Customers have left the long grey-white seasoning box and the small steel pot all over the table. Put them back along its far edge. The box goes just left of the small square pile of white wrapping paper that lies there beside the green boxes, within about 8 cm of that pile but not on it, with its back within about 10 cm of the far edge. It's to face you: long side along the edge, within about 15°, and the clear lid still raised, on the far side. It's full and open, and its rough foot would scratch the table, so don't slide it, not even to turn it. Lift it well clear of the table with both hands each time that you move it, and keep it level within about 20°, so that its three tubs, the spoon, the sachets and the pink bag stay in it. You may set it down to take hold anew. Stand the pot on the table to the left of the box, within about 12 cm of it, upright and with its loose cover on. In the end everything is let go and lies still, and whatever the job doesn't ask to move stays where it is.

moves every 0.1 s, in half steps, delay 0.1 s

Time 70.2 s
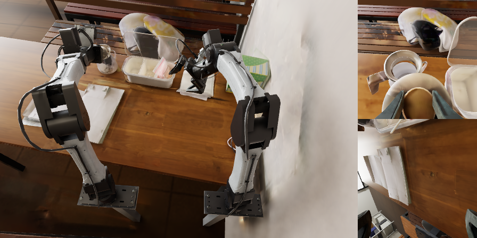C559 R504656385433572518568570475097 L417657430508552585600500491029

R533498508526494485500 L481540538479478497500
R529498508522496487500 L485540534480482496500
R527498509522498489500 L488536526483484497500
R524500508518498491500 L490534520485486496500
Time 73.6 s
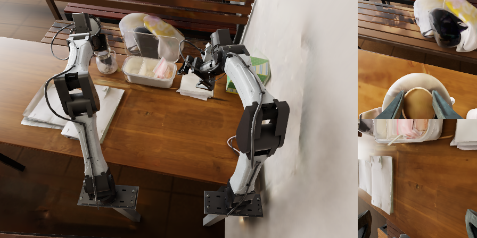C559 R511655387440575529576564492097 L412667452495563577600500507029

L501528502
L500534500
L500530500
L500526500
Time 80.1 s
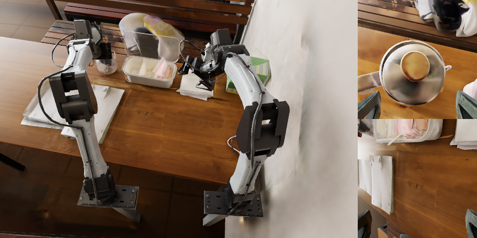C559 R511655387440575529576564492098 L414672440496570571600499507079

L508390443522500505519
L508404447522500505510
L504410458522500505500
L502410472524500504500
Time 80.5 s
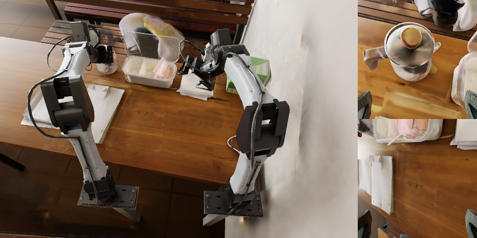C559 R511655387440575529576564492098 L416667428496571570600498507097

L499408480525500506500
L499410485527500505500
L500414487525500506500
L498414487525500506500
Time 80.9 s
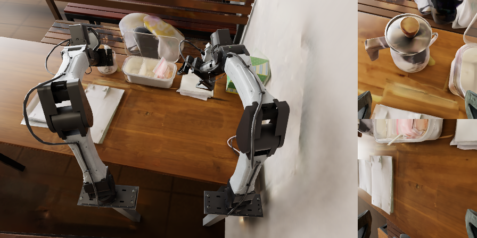C559 R511655387440575529576564492098 L417666423496572570600498507097

L497414490525500506500
L497416490525500506500
L498416492525500506500
L496418497525500506500
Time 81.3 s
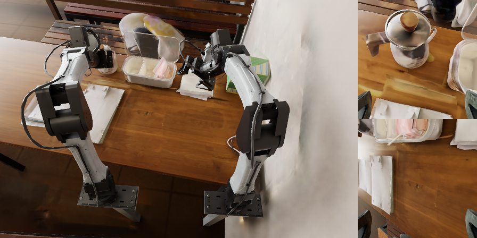C559 R511655387440575529576564492098 L418666421496572570600498507097

L495418503525500506500
L494418505525500506500
L495420507525500506500
L495420504524500504500
L495420504524500504500
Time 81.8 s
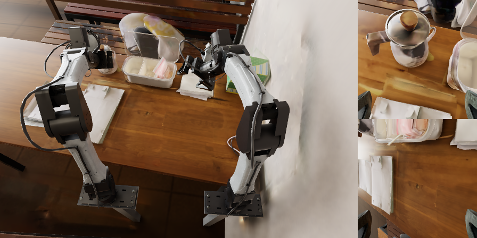C559 R511655387440575529576564492098 L418665420496571570600499507097

L495426504522500505500
L495446504517500503500
L495476504508500503500
L496502502
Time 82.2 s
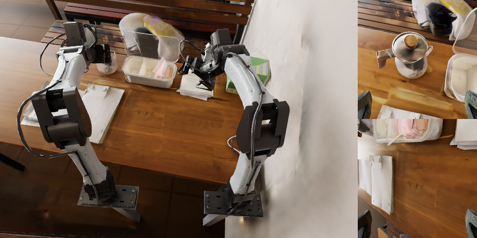C559 R511655387440575529576564492098 L418654421495563578600500507097

L496510500
L497510499
L498512501
L500510500
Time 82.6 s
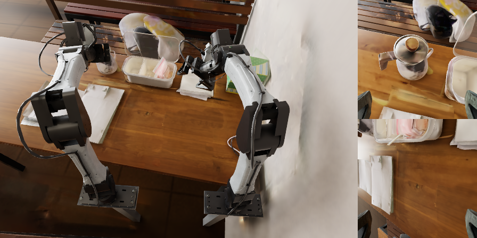C559 R511655387440575529576564492098 L417654421495562578600500507097

L500510500
L500510500
L500510500
L500510500
L500510500
L500510500
L500510500
L500508500
L500504500
hold
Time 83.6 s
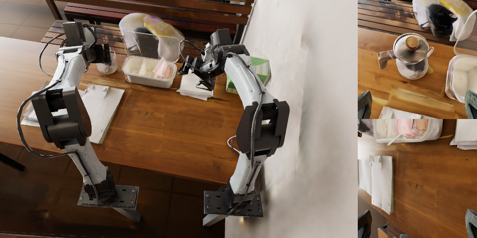C559 R511655387440575529576564492098 L417655421495563578600500507097

hold
hold
hold
hold
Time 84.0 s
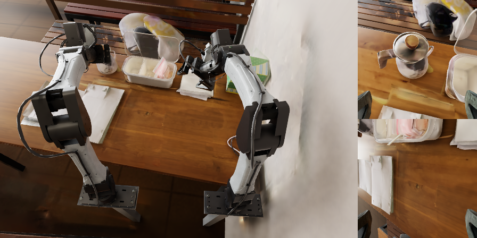C559 R511655387440575529576564492098 L417655421495563577600500507097

hold
hold
hold
hold
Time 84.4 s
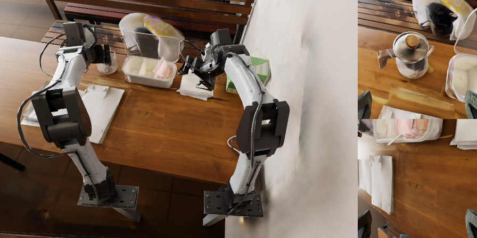C559 R511655387440575529576564492098 L417655421495563577600500507097

hold
hold
hold
hold
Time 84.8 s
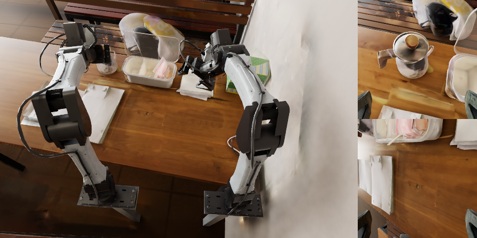C559 R511655387440575529576564492098 L417655421495563577600500507097

done
